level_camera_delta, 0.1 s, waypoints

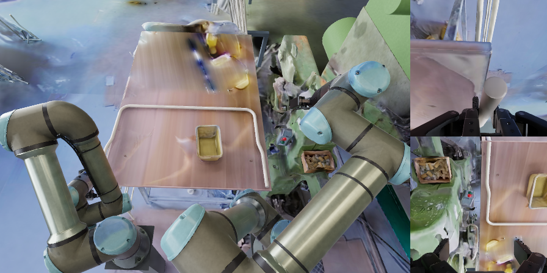R 353 623 533, 1 88 48, -100 -1 2, 88. L -473 1059 528, -1 65 76, -100 0 -2, 18. Camera 1084, 2 83 56, 100 -2 0

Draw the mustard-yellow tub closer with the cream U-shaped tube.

L504501509499500501482
